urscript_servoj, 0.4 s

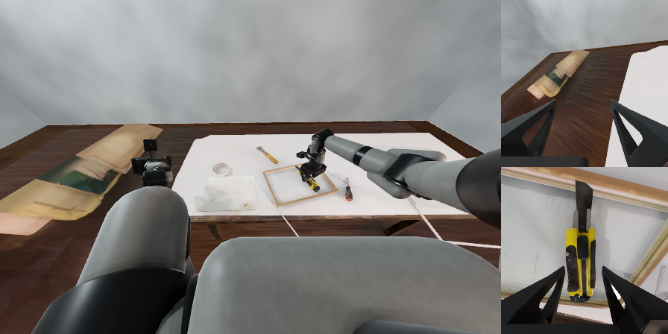R joints -42 27 -43 -68 36 76 -15, 528 -231 25, 0 1 -100, 43 -90 -1, 60. L joints 12 17 30 -119 -1 43 -1, 528 514 157, 75 56 -35, 45 -82 -34, 89. Torso joints 556. Base. Camera 66 61 593, 69 1 -72, 0 -100 -2
servoj([-0.7391, 0.4660, -0.7459, -1.1796, 0.6308, 1.3322, -0.2653]) # right
rq_move(85) # right
servoj([0.2029, 0.2917, 0.5311, -2.0778, -0.0260, 0.7533, -0.0148]) # left
rq_move(3) # left
set_torso([0.556])
set_base([0.000, 0.000, 0.0000])

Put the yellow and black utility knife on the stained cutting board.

servoj([-0.7395, 0.4593, -0.7430, -1.1756, 0.6306, 1.3324, -0.2569]) # right
rq_move(255) # right
rq_move(1) # left
set_base([0.000, 0.000, -0.0002])
